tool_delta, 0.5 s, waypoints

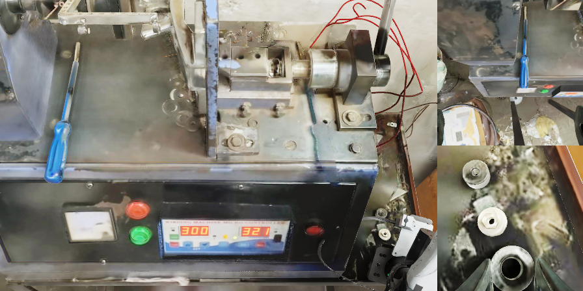R 352 997 253, 17 81 56, 96 -1 -27, 32. L -261 389 272, -1 89 46, 100 0 2, 98. Camera 1019, 2 90 43, 100 -2 0

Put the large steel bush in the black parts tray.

R502497496502501499514
